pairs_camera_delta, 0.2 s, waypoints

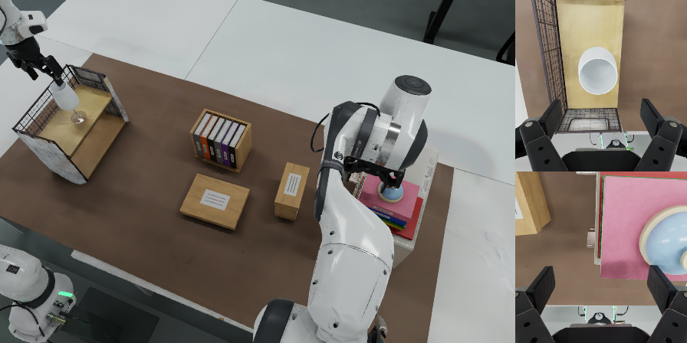R 280 35 981, -4 57 82, 92 34 -19, 87. L -626 -270 1120, 5 52 85, 95 25 -21, 87. Camera 1189, 0 -50 -87

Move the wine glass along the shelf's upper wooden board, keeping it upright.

L: position x=-9 y=-5 z=+12 rotation rx=-0.9 ry=+0.6 rz=-0.4
